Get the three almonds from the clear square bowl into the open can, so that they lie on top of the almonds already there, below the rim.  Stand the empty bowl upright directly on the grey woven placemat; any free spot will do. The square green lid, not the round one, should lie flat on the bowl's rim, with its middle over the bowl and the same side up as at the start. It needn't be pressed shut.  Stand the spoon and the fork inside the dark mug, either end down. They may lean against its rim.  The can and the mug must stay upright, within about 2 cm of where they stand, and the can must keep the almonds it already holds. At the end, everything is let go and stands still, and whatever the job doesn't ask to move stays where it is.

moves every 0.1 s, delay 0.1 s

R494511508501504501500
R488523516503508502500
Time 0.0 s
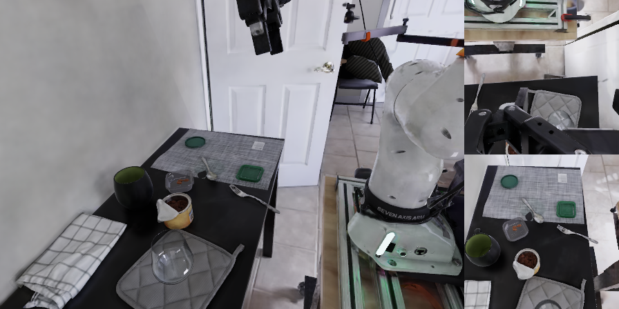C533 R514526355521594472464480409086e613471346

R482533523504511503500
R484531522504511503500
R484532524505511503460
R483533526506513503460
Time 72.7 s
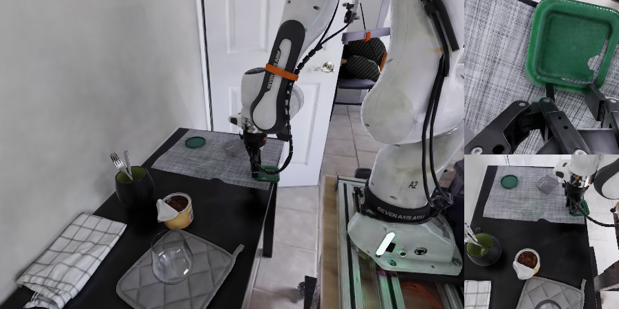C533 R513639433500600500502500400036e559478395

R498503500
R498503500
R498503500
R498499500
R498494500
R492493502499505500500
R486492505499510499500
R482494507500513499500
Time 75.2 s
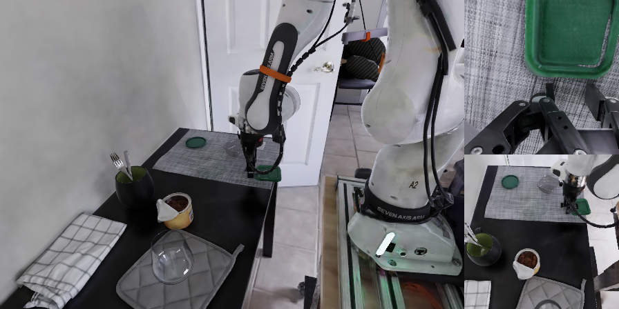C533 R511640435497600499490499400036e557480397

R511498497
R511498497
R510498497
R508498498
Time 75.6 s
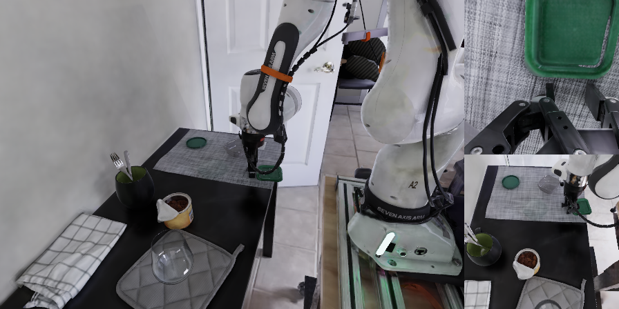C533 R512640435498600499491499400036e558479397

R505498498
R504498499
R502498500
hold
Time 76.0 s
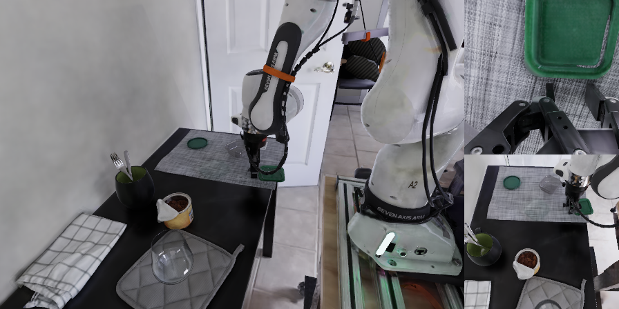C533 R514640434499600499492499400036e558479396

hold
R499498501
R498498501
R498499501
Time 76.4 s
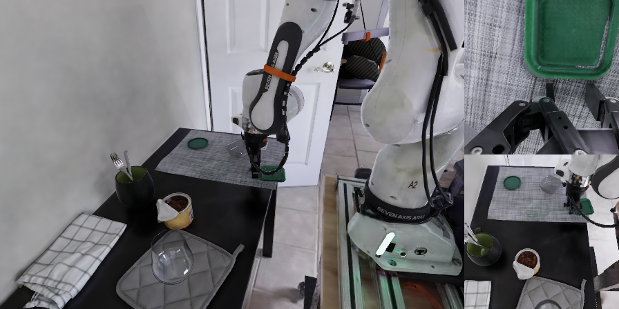C533 R514640434499600499492499400036e558479396

R497499501
R497499502
R497499501
R496501502
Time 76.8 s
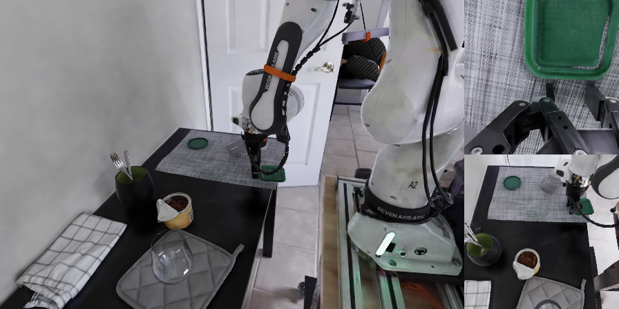C533 R514640434500600499491499400036e558479396

R495504502
R493504502
R491505502
R489505502
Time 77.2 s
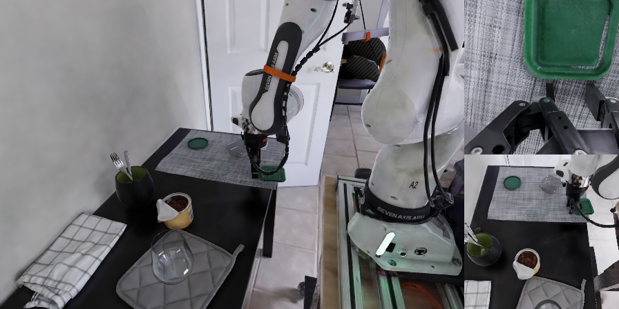C533 R514640434500600499491499400036e558479396

R488505502
R489505503
R491505503
R493505504
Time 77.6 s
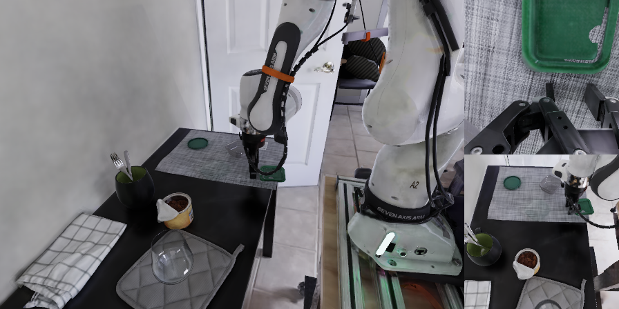C533 R512640434500600500491500400036e557479396

R494505504
R495505503
R495505503
R495505503
R496505502
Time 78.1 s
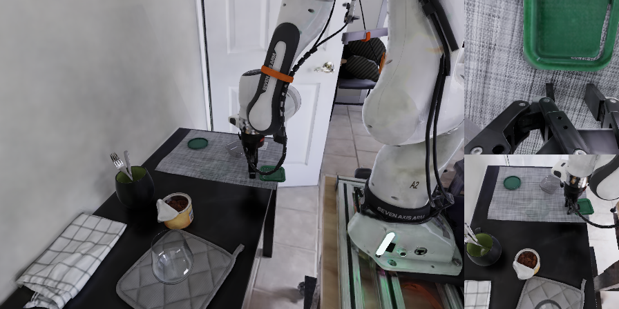C533 R512640434500600500491500400036e557479396

R497504501
R498504500
R499504499
R499504498
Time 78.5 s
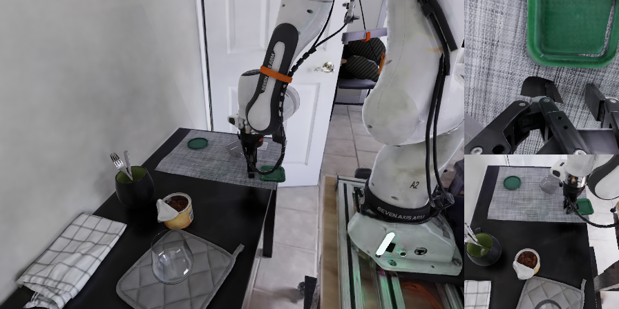C533 R511640435499600500491500400036e557479396

R499504498
R499504498
R499504498
R500504498
R500504498
R500504498
R498498498
R496492498
R497477498497508502540
R500463498495515504540
R508464499493521505540
R517468501493523505538
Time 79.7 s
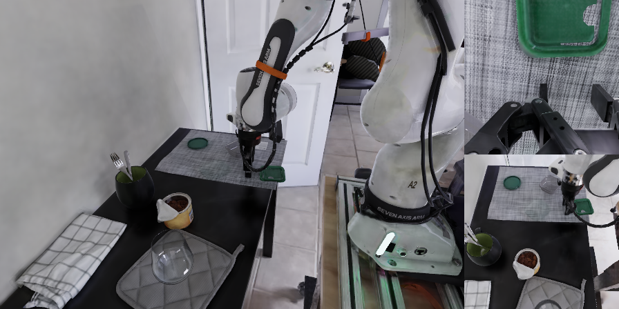C533 R508638434497600496482495402052e559479396

R524478499493523506529
R526487495493523506520
R527491493493523506511
R526493494493523506500
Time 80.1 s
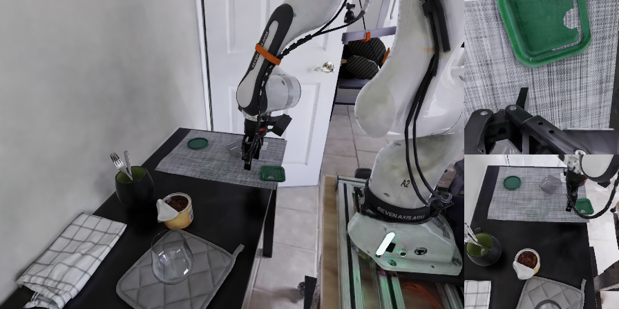C533 R512633436489599489458485411085e565476395

R525493495494524506500
R525493496494524506500
R525494496494524505500
R525495496494524505500
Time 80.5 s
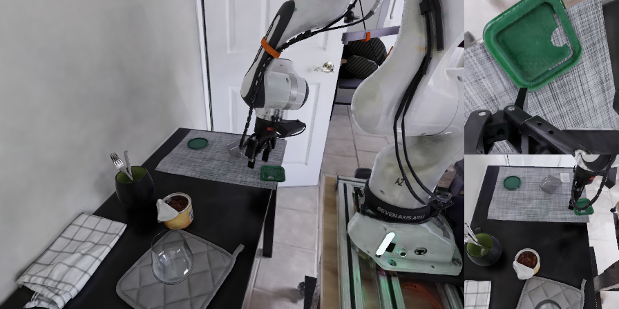C533 R516633435479596484438474426086e570476396

R525496496494524505500
R525496496494523506500
R525497496494523506500
R525498495493524506500
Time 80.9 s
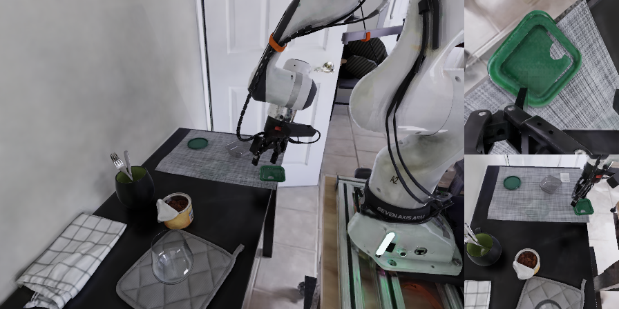C533 R521633435469594483423465447086e575475396

R524499495493524506500
R524499495493524506500
R523499495493524505500
R524499495493524505500
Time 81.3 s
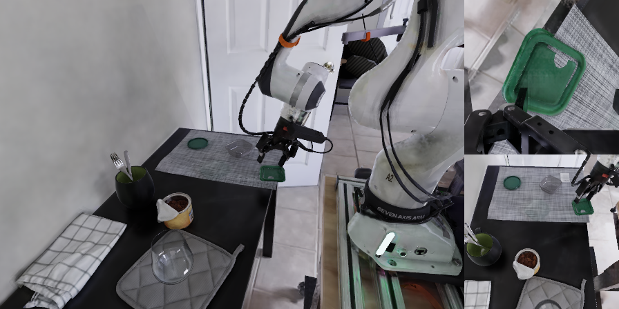C533 R527633435458589485414455475086e580476397

R523500495494523505500
R522500494494523505500
R515506494496518504500
R509511494497514503500
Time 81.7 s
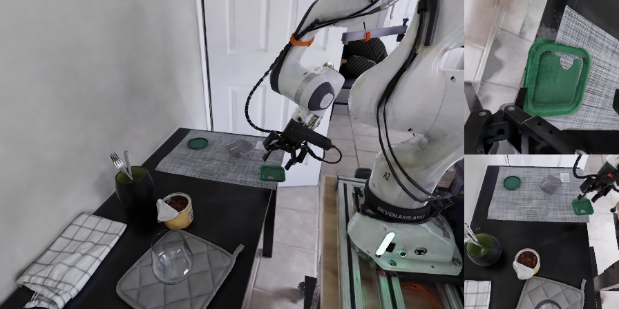C533 R531634435450586489414449500086e585477399

R500517495499508501500
R496521497500504500500
R496519500
R496519501
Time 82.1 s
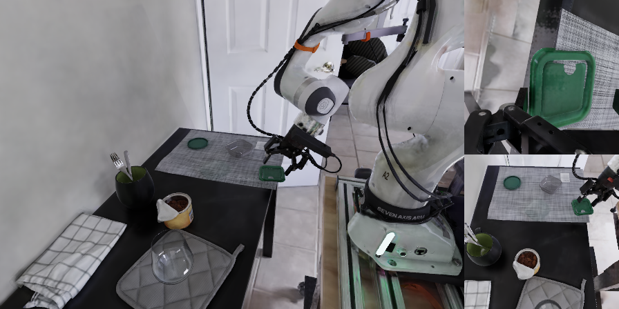C533 R529638434446584490416447507086e588480404

R497516501503501497500
R499514501503500497500
R500511500503500497500
R501509500503500497500
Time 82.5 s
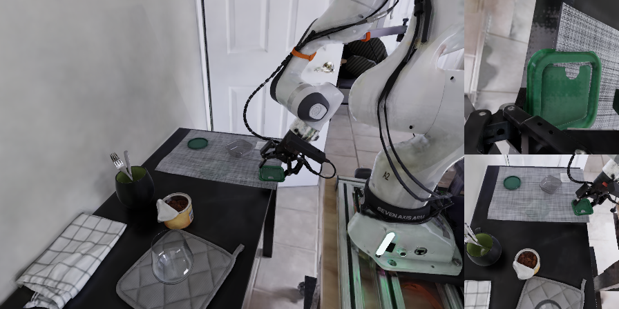C533 R526642434445583490416446508086e590486410

R502508500503500496500e495505506
R501505500503500496500e493503504
R501503500503499496500
R504502500503499496500
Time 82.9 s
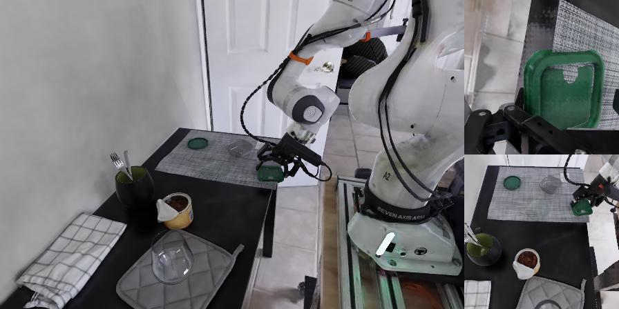C533 R523645434445583490417445508086e590489413

R508501500503499496500
R508501500502500496500
R508501500502500497500
R508500500502500497500
R508500500502500497500
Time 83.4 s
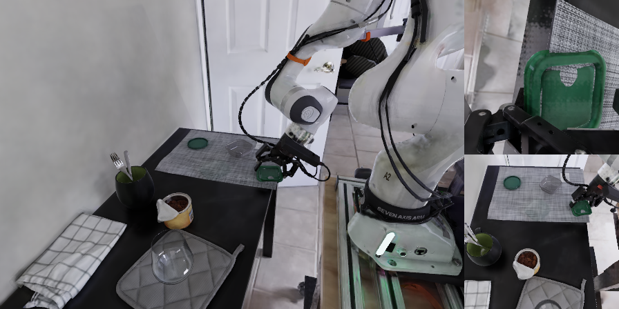C533 R522645434445583490416446508086e589489414

R508500500502499497500
R508500500502499497500
R506499499
R505498499
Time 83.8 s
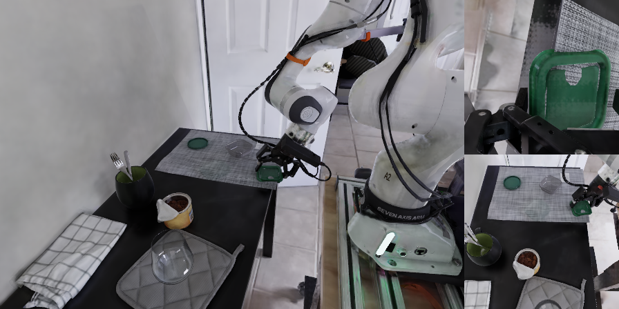C533 R523646434447585491415448507086e589489414

R503497499
R502497499
R502498499
R501498498
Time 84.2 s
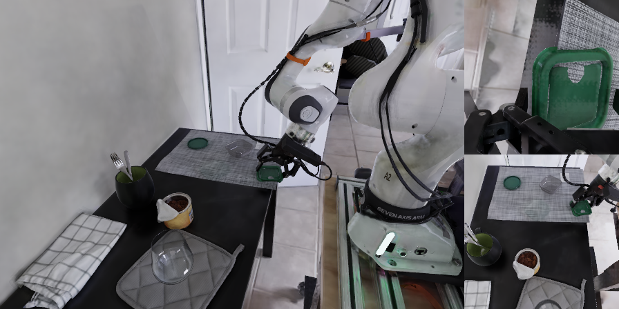C533 R524645435448585492415448506086e588489413

R501499497
R500499497
R499499498
hold
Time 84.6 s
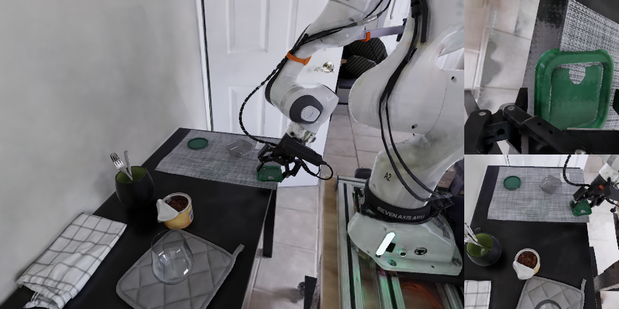C533 R525645434449585492414449506086e588488413

R498499500
R498499500
R498500500
R498499500
R498499500
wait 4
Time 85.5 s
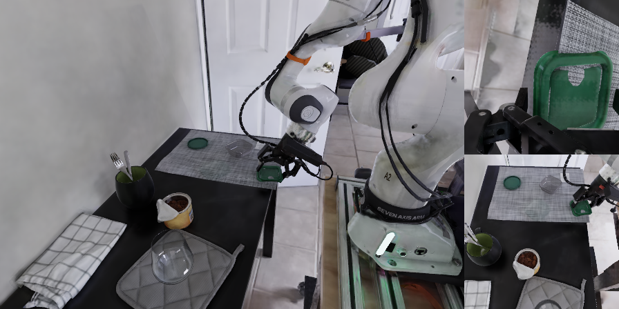C533 R524645434448585491414449506086e588488413

hold
R498501501
R496501501
R494502501500500499500
R493503502
R494503502
R496503503
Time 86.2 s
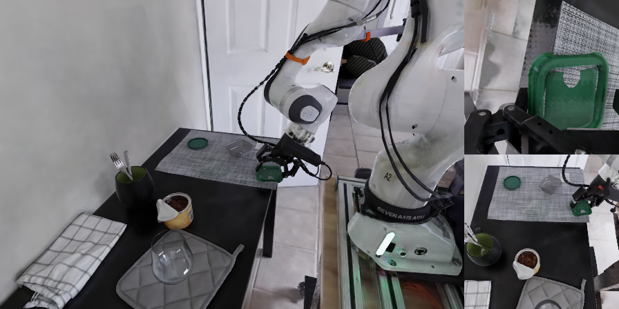C533 R523645434448585491415448506086e587488413

R499506503500501497500
R500508503500501495500
R501511503500500493500
R502513503501500491500
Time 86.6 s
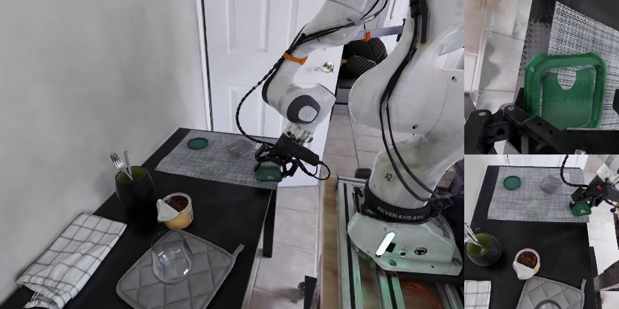C533 R522645433449586491414450507086e586488413

R502512503501499492500
R503510503501499494500
R504509504500499496500
R504508505
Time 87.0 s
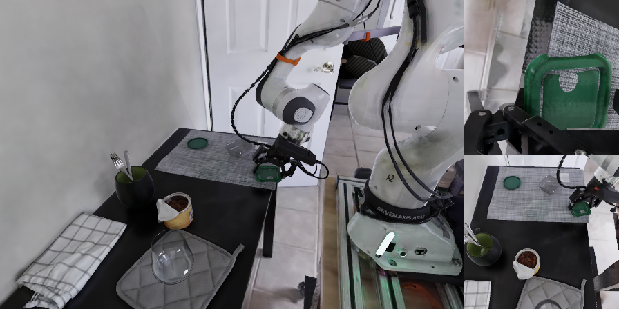C533 R522646433454588491411454507086e583488413

R504507505
R503506504
R502505503
R501505501
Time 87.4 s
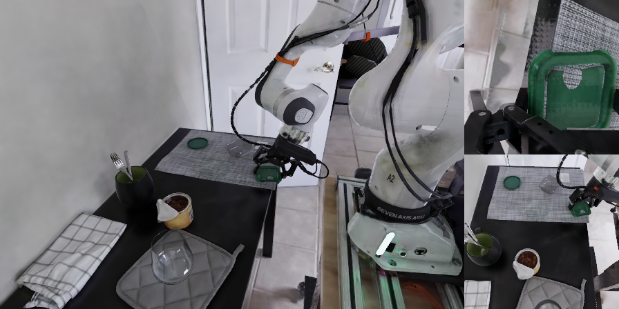C533 R522647434455589491411455507086e582489413

R501504500
R500504500
R500503500
R500502500
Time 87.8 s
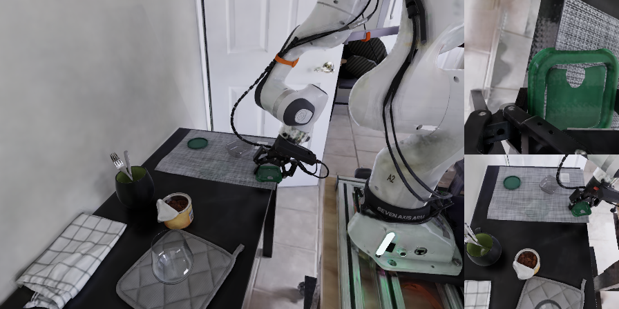C533 R523647434455589491410456506086e582489414

hold
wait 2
R501499500500501497500
R502498500500501494500
R502498500500500494466
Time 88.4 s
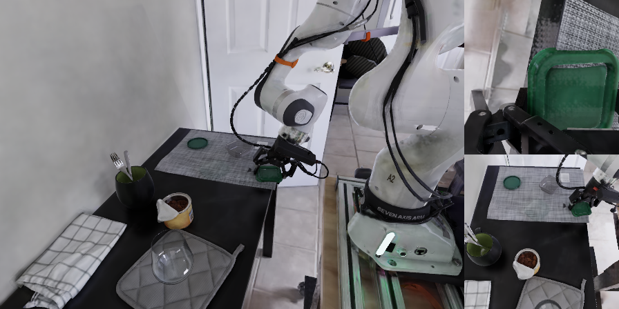C533 R523648434457590491410457507086e581489414

R501499500500500495466
R501500499500500497467
R503500498500500498469e494497497
R502500498500500498469
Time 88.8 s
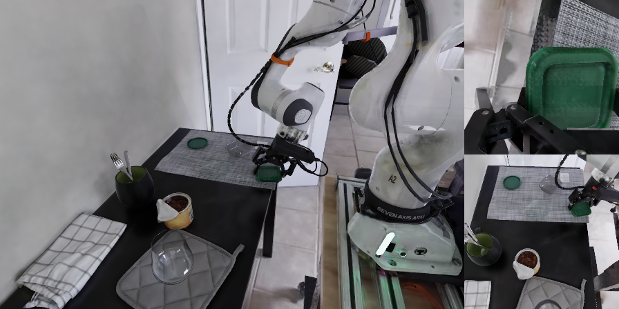C533 R522647435459591491409459506083e579488413

R502499498500500499469
R502500498
R502500498
R502500498
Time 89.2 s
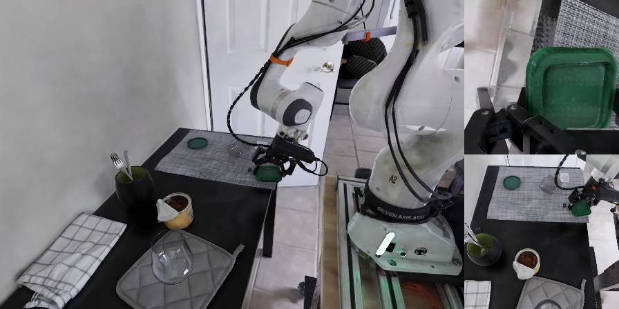C533 R522647435460591491409460506083e578488412

R502500498
R503496498
R504493498
R509484499
R514476500
R518467499
R520460498
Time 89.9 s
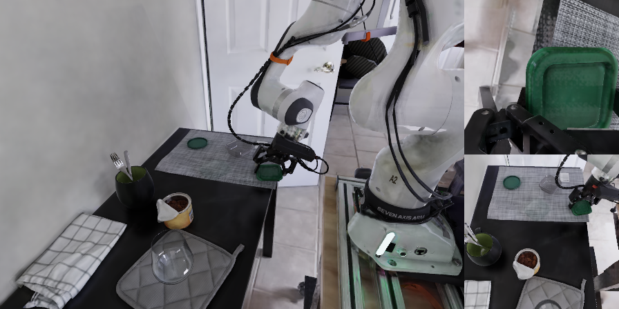C533 R524646436460591491408461507082e577485410

R516452497
R512447496499498500490
R501453506499491500490
R492461515500485499490
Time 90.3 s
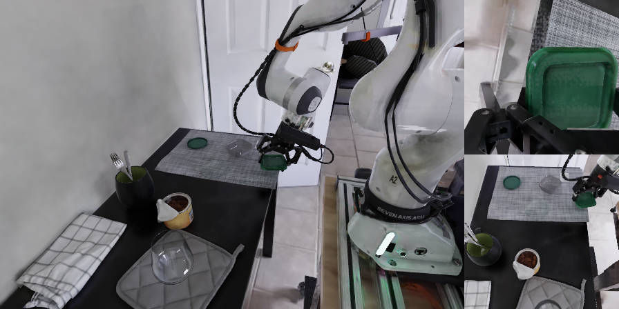C533 R527636439460591491408460506082e576478400

R490473514499486499490
R485481520499484500490
R482485525498482501490
R484488524497484501490
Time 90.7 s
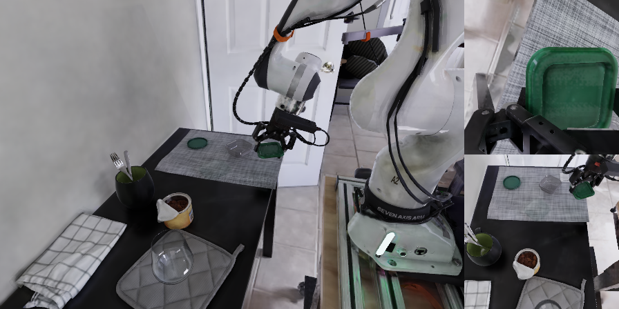C533 R523628446464592486408462488082e574474394

R481490529497483502490
R479492531497481501490
R481494527497483501490
R478493530496482501490
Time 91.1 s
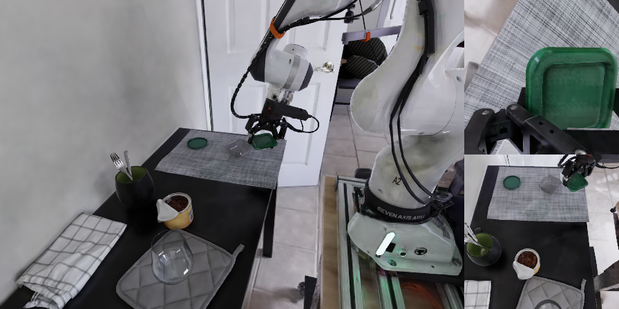C533 R518625454467592481411463474082e574476398

R477493532496481501490
R481493528496483501490
R482493528496484501490
R485494525496485501490
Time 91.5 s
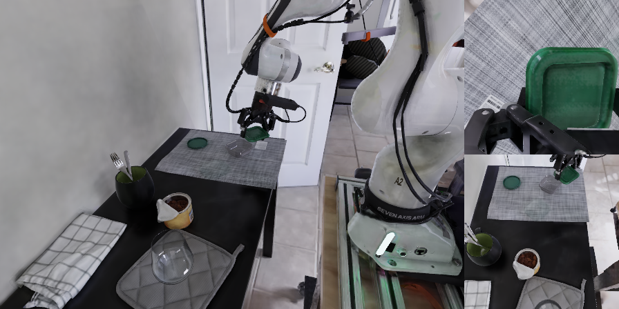C533 R512623464471592475417463459082e572481404

R487494523496485501490
R488494520497487501490e491516516
R492495515497489501490e492513512
R494499510497490501490
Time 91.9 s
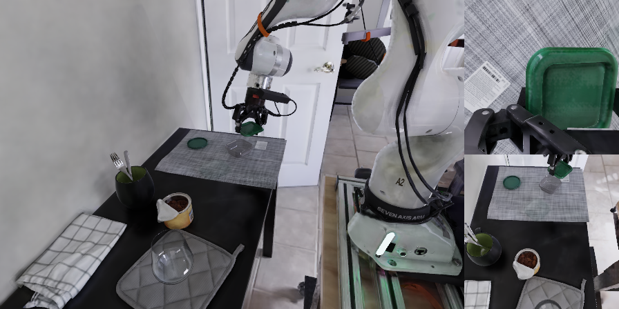C533 R508622471474592471421463451082e571485409

R497501507497491501490
R498503505497492501490
R499504505497492501490
R500504504498492501490
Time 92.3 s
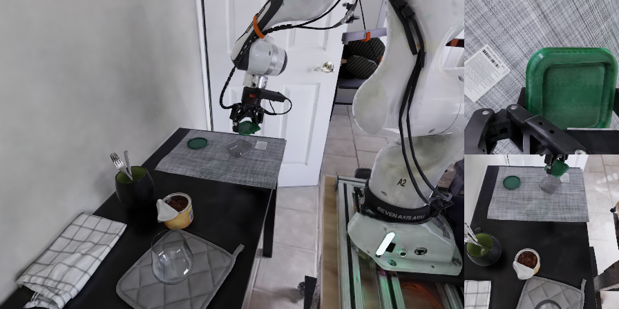C533 R505623474476592469424463446082e568489412

R499503504498493501490
R500501503498494501490
R501498501497495501490
R503497499497495501490
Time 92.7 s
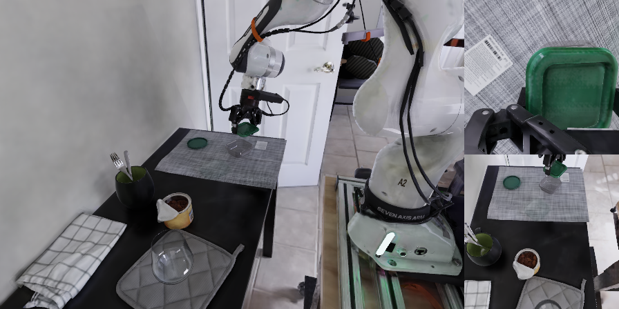C533 R504625476477592469426463444082e568491414

R504495498497495501490
R504495498498496501490
R504495497498496501490
R503496498498497501490
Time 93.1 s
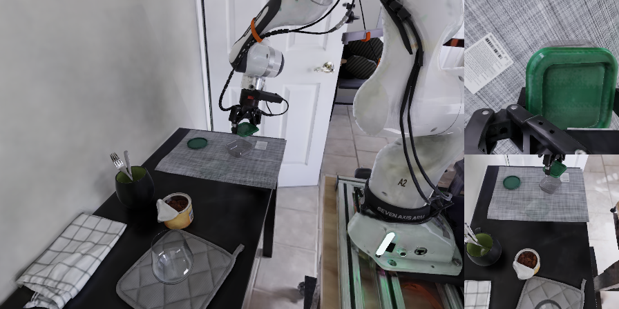C533 R505625476477592468427462443082e568492415

R502496498
R501497499
hold
hold
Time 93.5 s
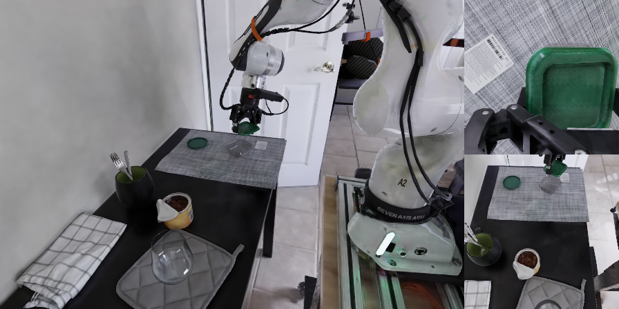C533 R505624475478591466429461442082e568492415

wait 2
R497506500500499501490
R493512500500497501490
R491518498
R490522496
R490524496
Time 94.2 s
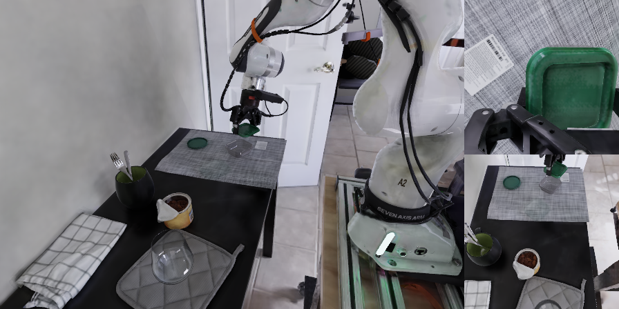C533 R505626474478591465430460441082e568493416

R490523497
R490521499
R491518500
R492516500503500500490
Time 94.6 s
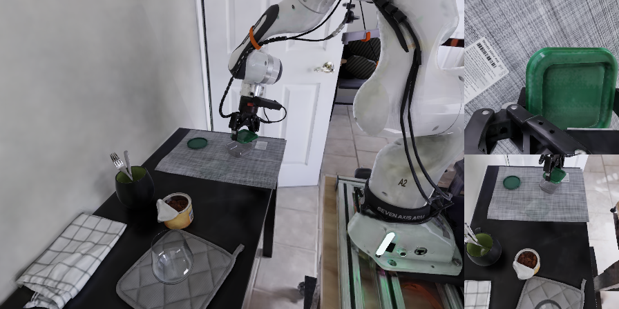C533 R504632472478590463430459441082e567496418

R493512502503500500490
R494511502503500499490
R494511501503500499490
R493513501503500499490
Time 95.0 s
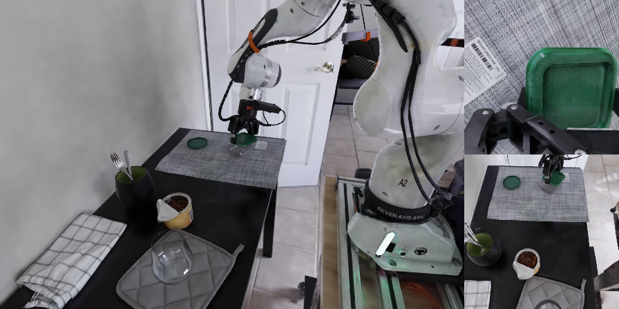C533 R503634471478590463431459441082e566497419

R494513501503500499490
R495511502503501499490
R496509503503501499490
R497507504503501499490
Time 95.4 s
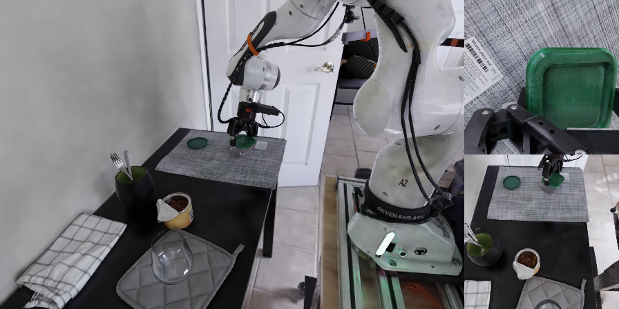C533 R502636470478590463431458441082e566498419

R497505504503501499490
R497505504503501499490
R497504502
R498504501
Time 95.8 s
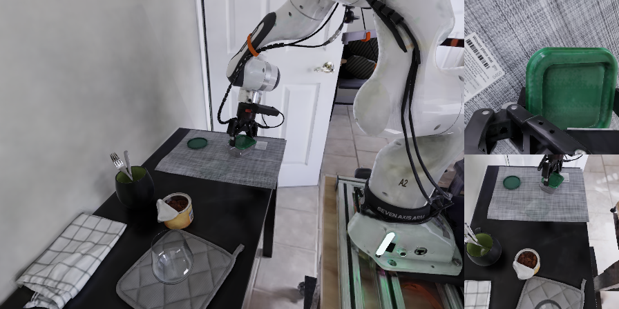C533 R501637471478591464431459440082e565498420

R499502500
hold
R502500500
R502500500
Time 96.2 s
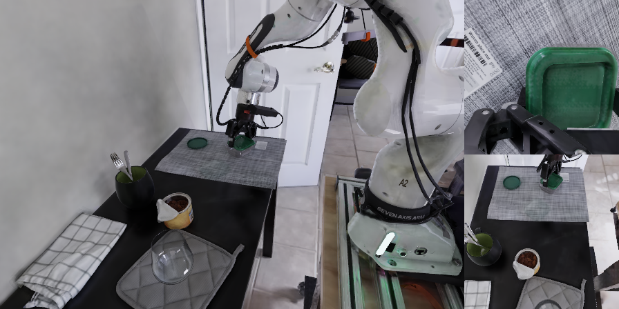C533 R500638471478591465430460440082e565499420

R502499500
hold
hold
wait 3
R501499499500499500514
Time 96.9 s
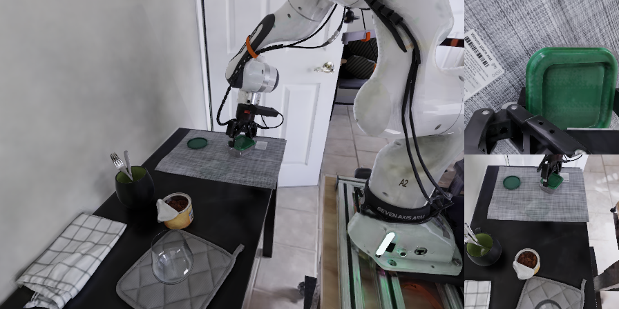C533 R501638472478591465430461441082e565499420

hold
hold
hold
hold
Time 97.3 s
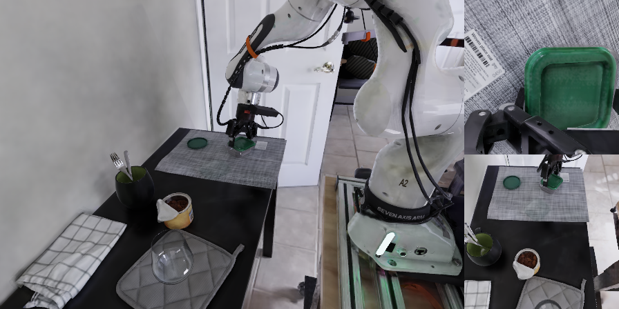C533 R501638472478591465430461441086e565499420

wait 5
R501494501
R502489503
R504485504
R505483505
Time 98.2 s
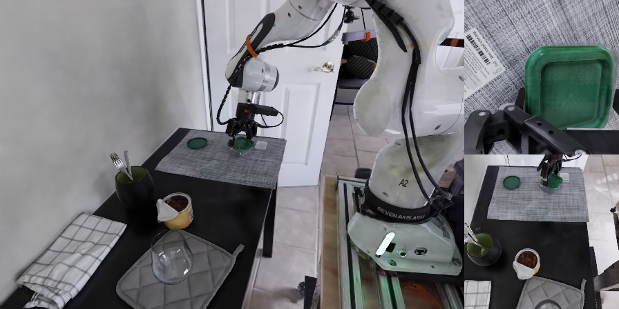C533 R501636472478592466430461440086e565498419

R503487502
R500491498
R497496495
R495499493
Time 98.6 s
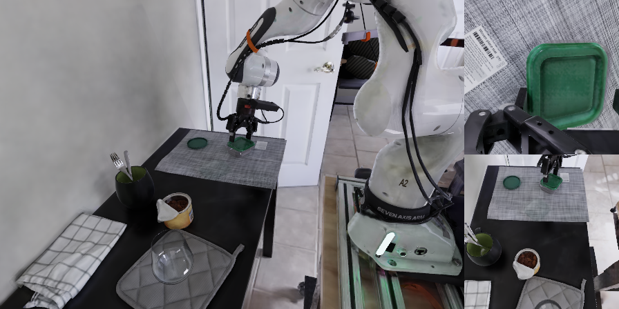C533 R502633473479592466430462439086e565496418

R493499492
R492499492
R496489497
R501480503
